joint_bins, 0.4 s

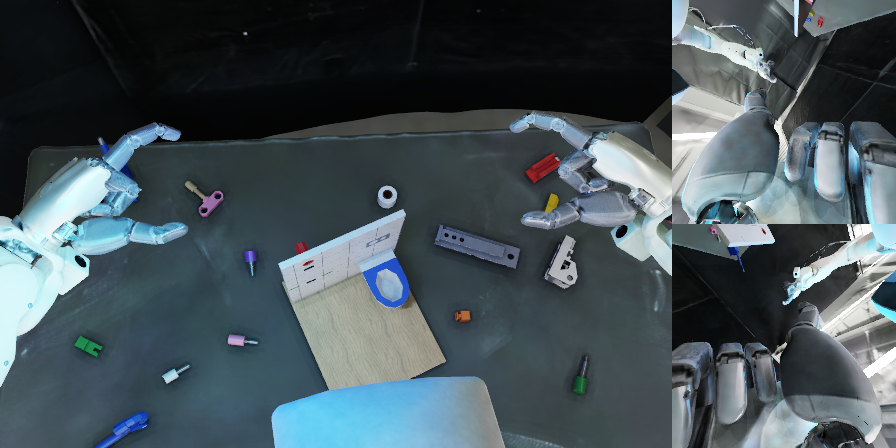R joints 84 -81 6 104 -52 2 23, 450 -193 382, 4 93 -36, -98 -2 -17, 95, tips -56 -43 200, -57 -153 199, -20 -77 98, -1 -80 91, 17 -86 81. L joints 87 -84 5 102 -57 5 22, 461 225 386, 11 -90 -41, 98 2 22, 95, tips -62 47 198, -65 158 196, -20 75 101, 1 78 94, 18 84 83. Camera 176 51 1037, 33 -2 -94, -6 -100 0

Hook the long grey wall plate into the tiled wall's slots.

134 113 127 137 73 143 126 255 128 128 128 128 128 128 128 128 128 128 128 128 128 128 128 131 115 127 139 71 145 122 255 128 128 128 128 128 128 128 128 128 128 128 128 128 128 128
